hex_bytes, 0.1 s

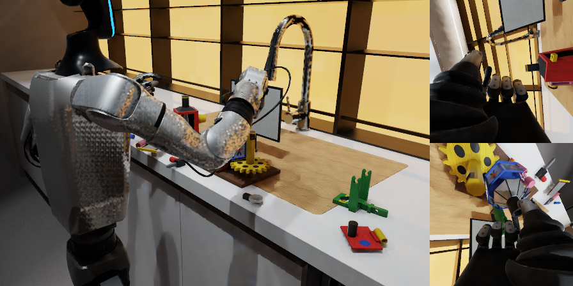R 43 244 864, -47 86 20, -34 3 -94, 24, tips -5 -77 141, -5 -116 143, 3 -82 91, 19 -84 92, 32 -91 85. L -166 173 1049, 93 -34 -16, 9 -21 97, 25, tips -3 83 138, -2 122 140, 6 89 85, 19 95 84, 32 100 78. Camera 378, 0 33 94, 100 0 0

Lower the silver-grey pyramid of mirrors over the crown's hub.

8168018237FE7FE809FFF800800800800800800800800800800800800800800800800800800800800800AA9800800800800800800800800800800800800800800800
